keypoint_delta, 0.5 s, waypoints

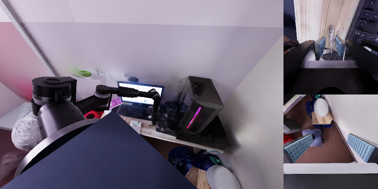R 568 367 -172, 2 100 -1, 74 -2 -67, 84. L 117 830 485, 0 100 0, -3 0 100, 27. Base. Head 43 43. Camera 867, 0 67 74, 100 0 0

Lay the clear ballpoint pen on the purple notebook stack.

R500500500501499500500499500 L498518502499500494499500505 B500500500 E499500
